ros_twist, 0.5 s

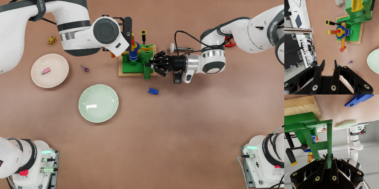R 393 -6 155, 0 100 9, -99 -1 13, 16. L 483 172 261, 55 17 -82, -84 6 -54, 39. Camera -66 13 1039, 33 1 -94, -2 -100 -2

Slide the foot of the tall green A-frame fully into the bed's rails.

right_twist: {linear: {x: -0.001, y: 0.001, z: -0.002}, angular: {x: 0.00, y: -0.01, z: 0.00}}
right_gripper: {position: 0.029}
left_twist: {linear: {x: -0.125, y: -0.106, z: -0.094}, angular: {x: -0.09, y: 0.02, z: -0.03}}
left_gripper: {position: 0.000}
